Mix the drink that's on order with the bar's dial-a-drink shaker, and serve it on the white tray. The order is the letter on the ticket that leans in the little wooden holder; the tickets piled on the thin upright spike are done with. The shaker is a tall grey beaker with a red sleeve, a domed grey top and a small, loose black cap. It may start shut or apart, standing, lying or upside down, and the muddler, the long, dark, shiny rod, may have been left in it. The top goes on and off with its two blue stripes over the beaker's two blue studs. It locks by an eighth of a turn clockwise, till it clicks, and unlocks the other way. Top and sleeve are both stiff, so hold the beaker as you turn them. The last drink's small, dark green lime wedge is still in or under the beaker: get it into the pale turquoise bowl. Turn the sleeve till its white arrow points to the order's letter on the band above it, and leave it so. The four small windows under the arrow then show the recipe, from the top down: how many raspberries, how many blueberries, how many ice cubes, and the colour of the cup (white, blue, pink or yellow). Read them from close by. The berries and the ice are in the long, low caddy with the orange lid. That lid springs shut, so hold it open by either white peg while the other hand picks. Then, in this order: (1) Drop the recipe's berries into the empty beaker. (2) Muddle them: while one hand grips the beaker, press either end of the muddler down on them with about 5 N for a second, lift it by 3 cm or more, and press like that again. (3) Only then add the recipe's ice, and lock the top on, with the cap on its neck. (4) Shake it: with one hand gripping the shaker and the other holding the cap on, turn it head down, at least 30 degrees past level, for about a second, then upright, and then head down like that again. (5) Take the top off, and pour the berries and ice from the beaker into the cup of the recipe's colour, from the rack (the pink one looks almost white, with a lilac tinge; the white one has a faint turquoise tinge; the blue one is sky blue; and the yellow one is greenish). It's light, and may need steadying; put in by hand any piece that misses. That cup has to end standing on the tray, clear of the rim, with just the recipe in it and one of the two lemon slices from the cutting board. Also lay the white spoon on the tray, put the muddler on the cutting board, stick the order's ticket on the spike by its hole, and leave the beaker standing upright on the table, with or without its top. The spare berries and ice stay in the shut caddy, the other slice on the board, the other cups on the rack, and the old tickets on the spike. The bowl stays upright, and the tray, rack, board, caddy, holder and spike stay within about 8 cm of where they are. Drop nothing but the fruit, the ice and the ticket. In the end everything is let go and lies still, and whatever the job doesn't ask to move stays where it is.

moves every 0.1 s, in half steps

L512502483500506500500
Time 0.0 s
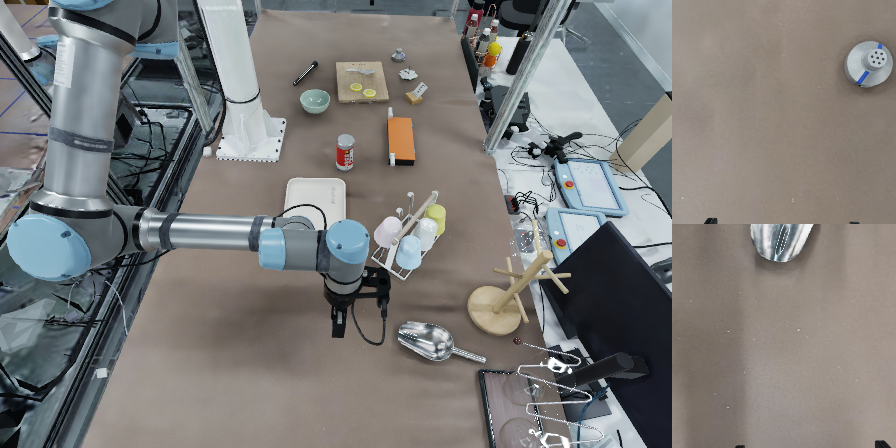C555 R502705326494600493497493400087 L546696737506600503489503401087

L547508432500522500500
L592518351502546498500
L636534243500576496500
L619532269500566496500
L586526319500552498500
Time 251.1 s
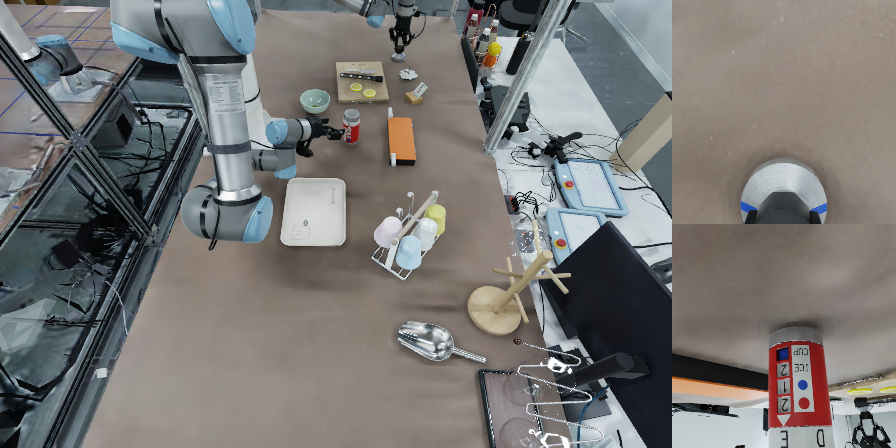C555 R503719524565542563430500572087 L584738701501600501582500443039

L502504500
hold
hold
hold
hold
L500500498500500500540
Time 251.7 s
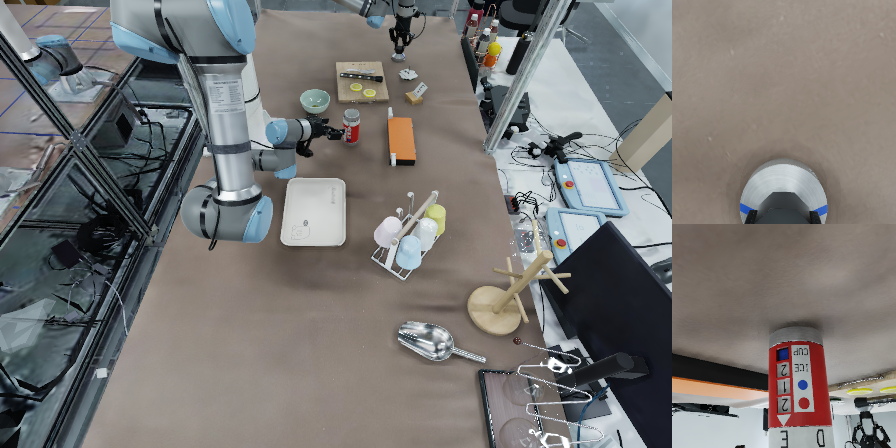C555 R503719524565542563430500572087 L584738701501600501582500443039

L500500498500500500540
L500500498500500500540
L500500500500500500540
L500500500500500500540
L500500500500500500529
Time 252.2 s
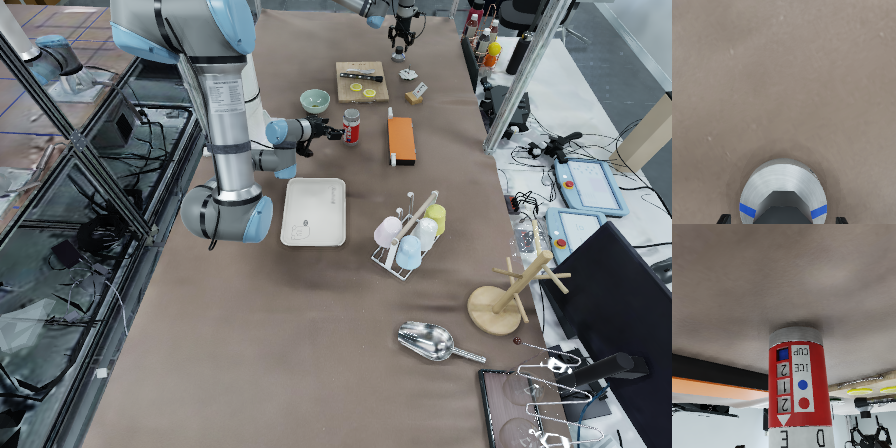C555 R503719524565542563430500572087 L584738701501600501582500443075

L500500500500500500515
L500500500500500500509
L500500500500500500505
hold
hold
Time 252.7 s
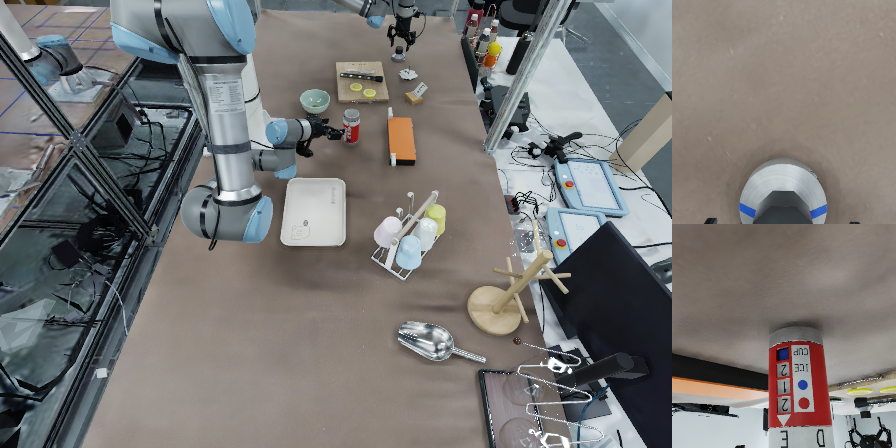C555 R503719524565542563430500572087 L584738701501600501582500443087

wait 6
L500506500500516500500
L500512500500532500500
L500518500500546500500
L500522500500556500500
L500524500498560502500
L500524500498562502500
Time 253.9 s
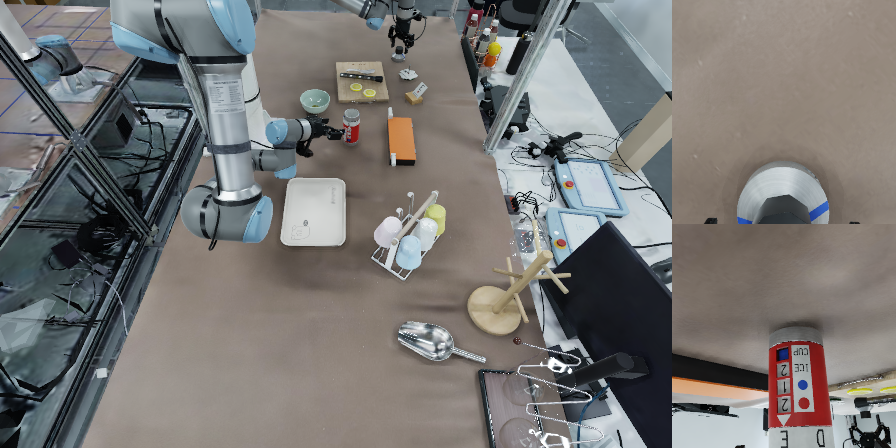C555 R503719524565542563430500572087 L584741701501600501567500426087

L500524500498562502500
L500524500498564502500
L500524500500564502500
L500524500500564502500
L500528500500562502500
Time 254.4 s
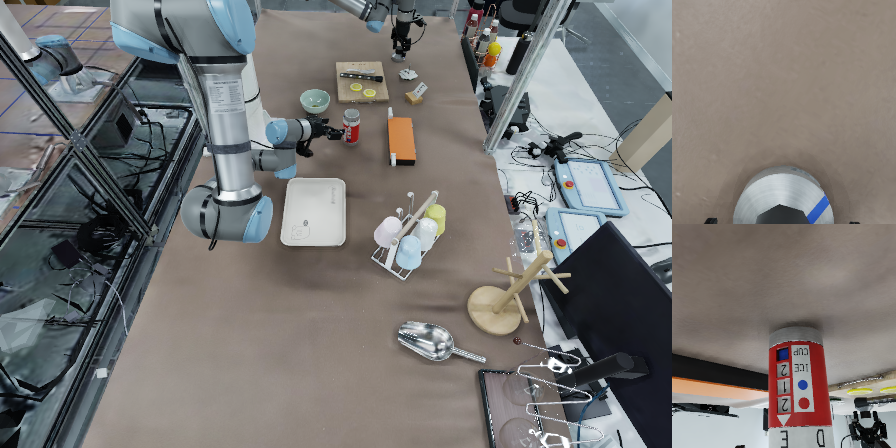C555 R503719524565542563430500572087 L584744701500600500539500408087

L500530500500558500500
L500532500500544500500
L500534500500530500500
L500526500500516500460
L500518500500508500460
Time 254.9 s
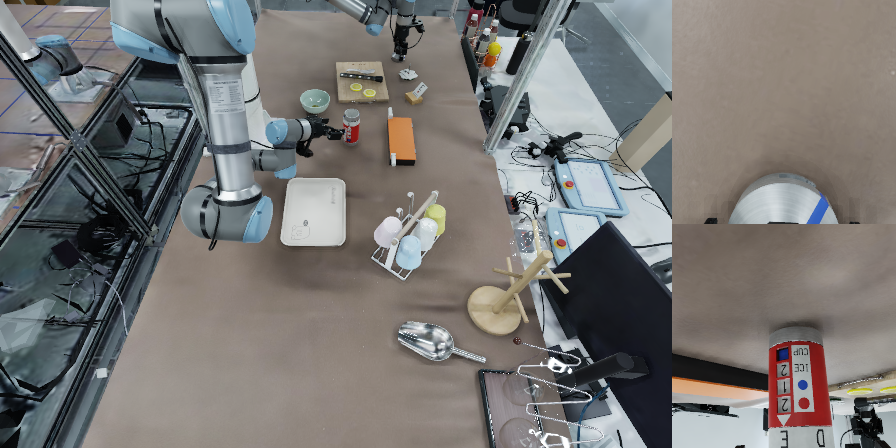C555 R503719524565542563430500572087 L584749701500600500519500402087

L500510500500504500460
L500506500
L500502500500502500460
L498502500500500500460
L498502500500500500460
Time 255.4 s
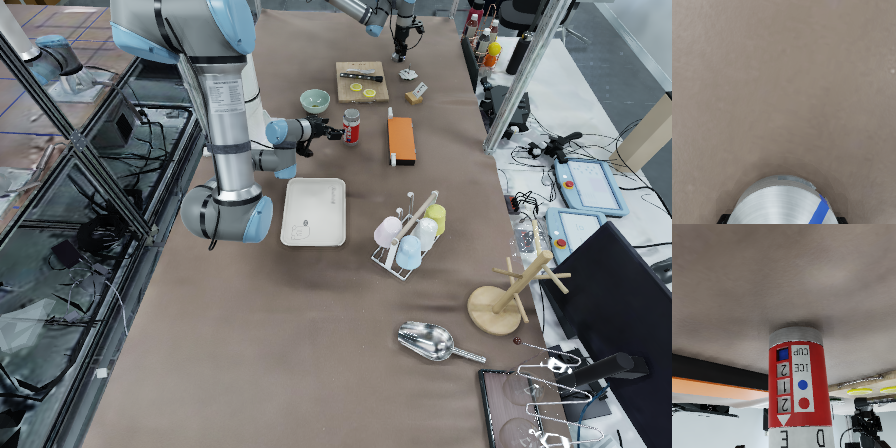C555 R503719524565542563430500572087 L584750701500600500518500402072

L498502500500500500460
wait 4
L498472500
L498442500
L498400502
L500364504
L498342504
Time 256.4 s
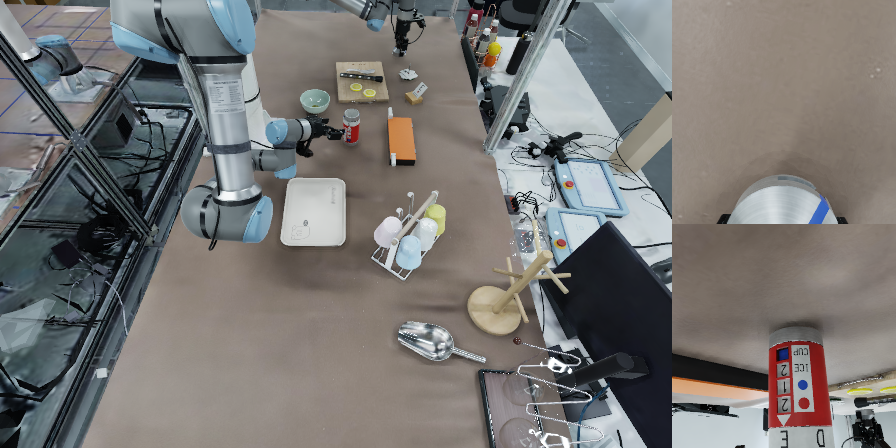C555 R503719524565542563430500572087 L584740701500600500517500402072

L498328504
L496322504
L496320504
L496362504
L496406504
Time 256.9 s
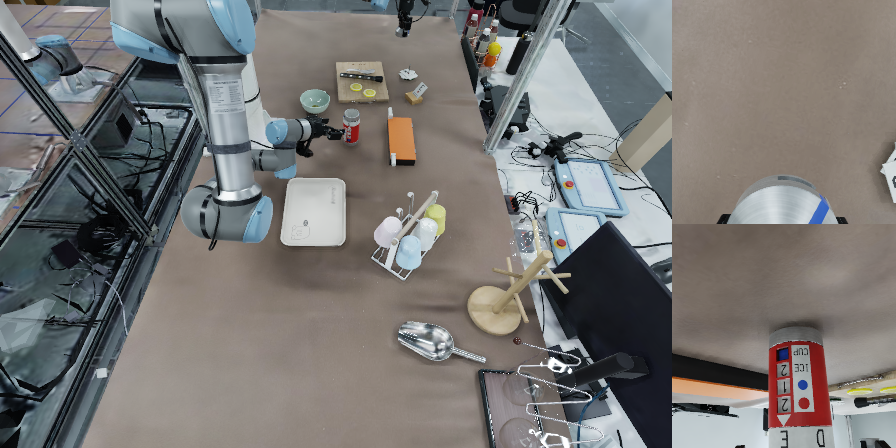C555 R503719524565542563430500572087 L584715701500600500517500402072

L496446504
L498472504
L498486504
L498492504
L498494502
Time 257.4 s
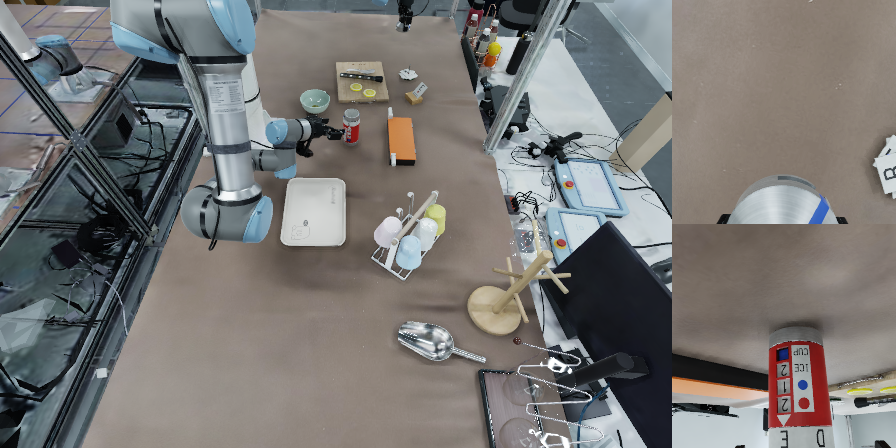C555 R503719524565542563430500572087 L584710701500600500517500402072

L498496502
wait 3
R518516518
R561550561
R608574602
R624576615
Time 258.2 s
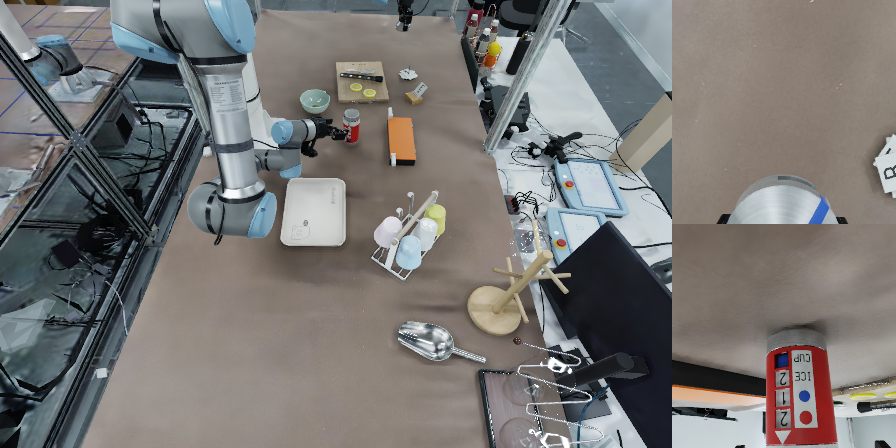C555 R509724529565543563430500572087 L584710701500600500518500402072

R601556591
R569534561
R540516534
R520508518
R511502509
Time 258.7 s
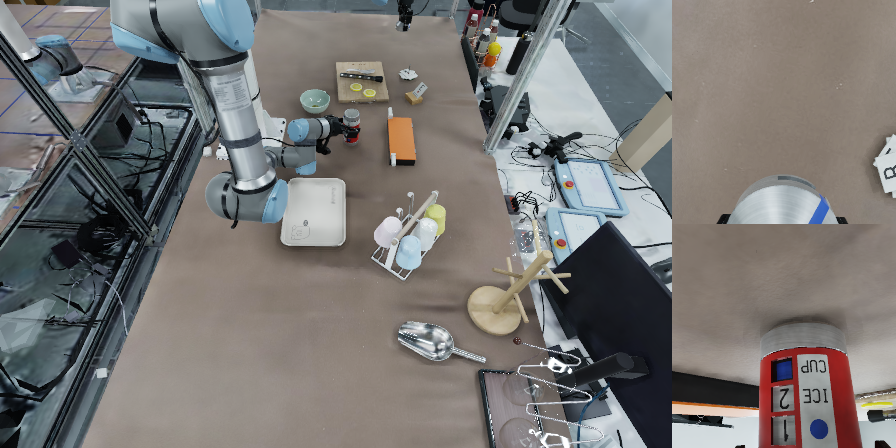C555 R519730539565543563430500572087 L584710701500600500518500402072

R504500504
hold
hold
hold
hold
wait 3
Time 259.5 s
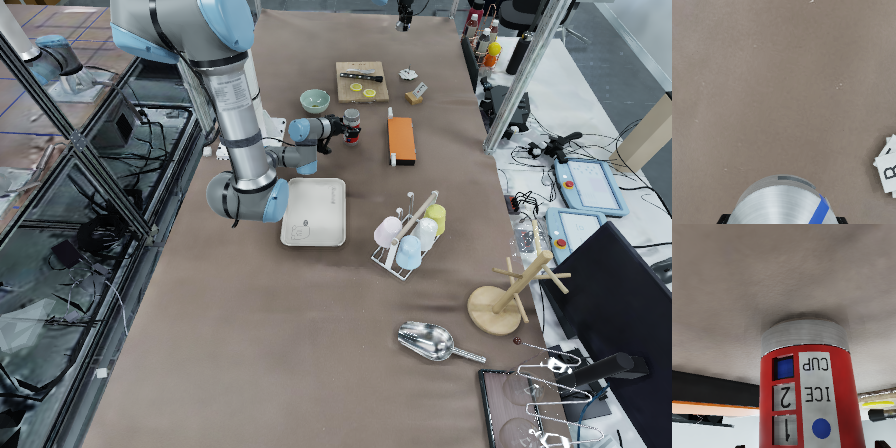C555 R520729539565542563430500572087 L584710701500600500518500402072

R498502500500500500460
R498502500500500500460
R498502502500500500460
hold
R500502500500500500460
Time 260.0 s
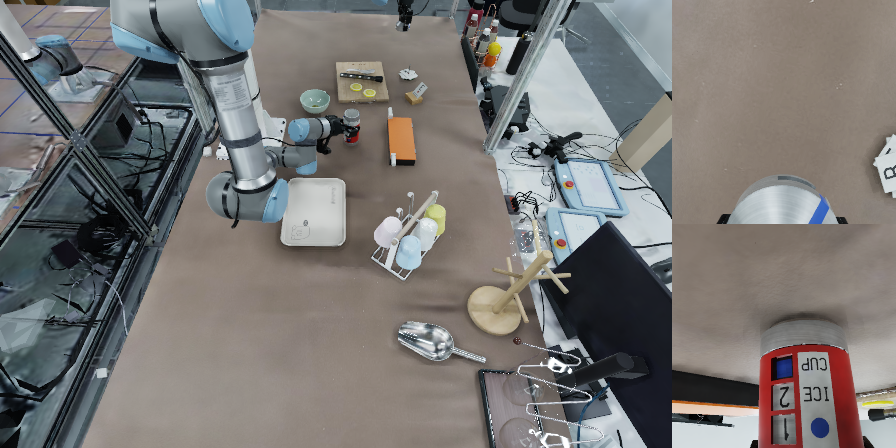C555 R519729539565542563431500572067 L584710701500600500518500402072

R500502500500500500460
R500502500500500500460
R500502500500500500460
hold
hold
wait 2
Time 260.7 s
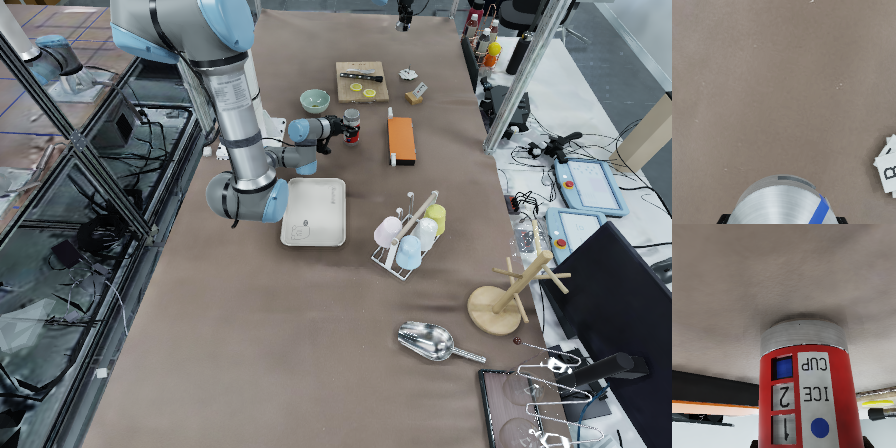C555 R519729539565542563431500572068 L584710701500600500518500402072

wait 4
R500504502
R500506502
R500506500
R500506500
R500506500
R498506500
R498506500
R498506500
R498506498
R498506498
R498506498
R498506498
R498506498
R498506498 L501500494
R498506498 L503502475500498500490
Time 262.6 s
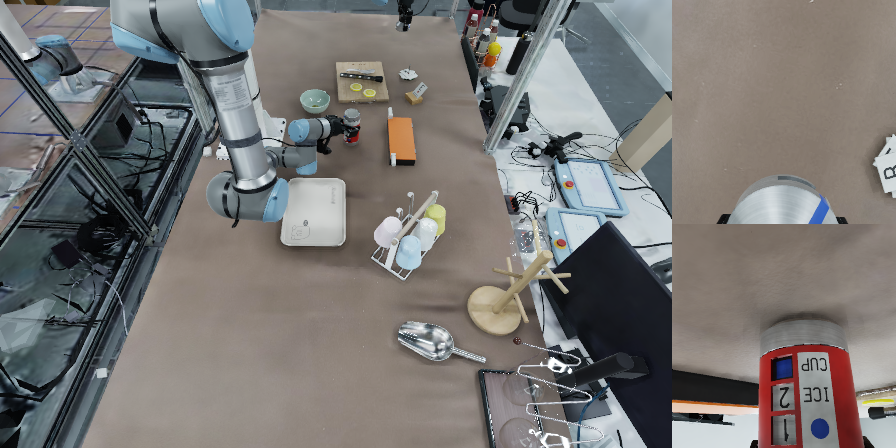C555 R519729539565541563431500572068 L584710701500600500518500402072

R498506498 L506504445500494502490
R498506498 L508506407500488502490
R498506498 L507508366500484502490
R498506498 L505512326500478502490
R498506498 L496514289500474502490
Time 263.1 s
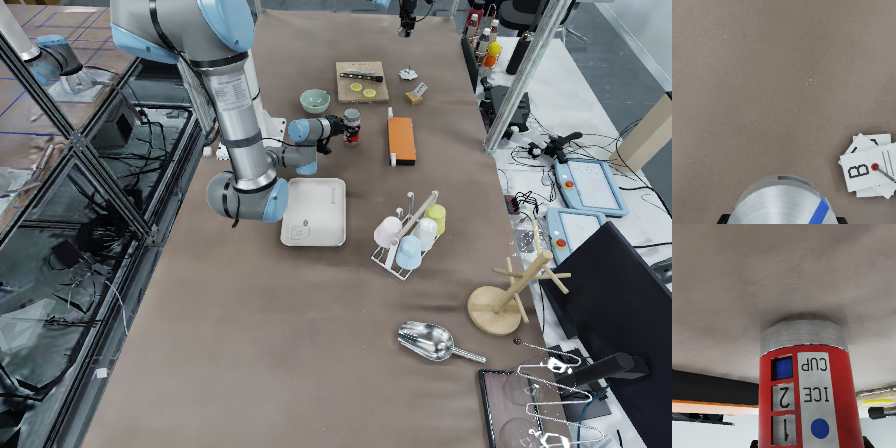C555 R519729539565541563431500572068 L585711686499600500524500403072

R498506498 L486516254500470502490
R498506498 L473516225498466502490
R498506498 L473512282498474500490
R498506498 L459510265496472500490
R498506498 L441510247496470502490
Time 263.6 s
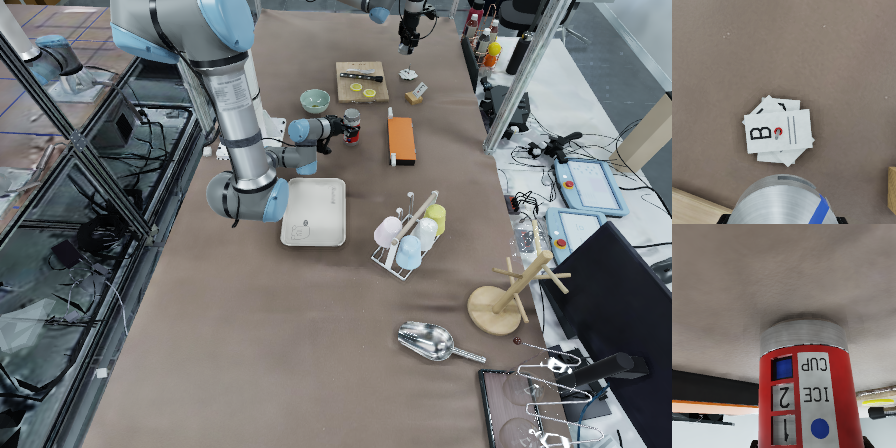C555 R519729539565541563431500572068 L582713649499600499538500408072

R498506498 L449506298496474502490
R498506498 L430506268496470502490
R498506498 L409502249494468505490
R498506498 L423502297494474503490
R498506498 L402498272494470505490
